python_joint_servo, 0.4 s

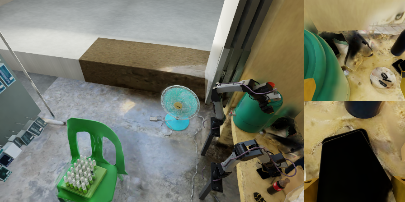R joints 18 97 50 -5 1 3, 393 -104 48, 59 18 -78, 27 -96 -2, 79. L joints -21 67 101 -70 -18 -12, 272 178 404, 83 1 -56, 0 -100 -2, 94. Camera -363 -806 1328, -15 67 -73, 98 22 0
right.servo_j([0.315, 1.694, 0.876, -0.079, 0.010, 0.051])
right.gripper.move(0.079)
left.servo_j([-0.375, 1.170, 1.763, -1.228, -0.316, -0.207])
left.gripper.move(0.094)

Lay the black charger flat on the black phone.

right.servo_j([0.317, 1.740, 0.844, 0.001, 0.006, 0.049])
right.gripper.move(0.037)
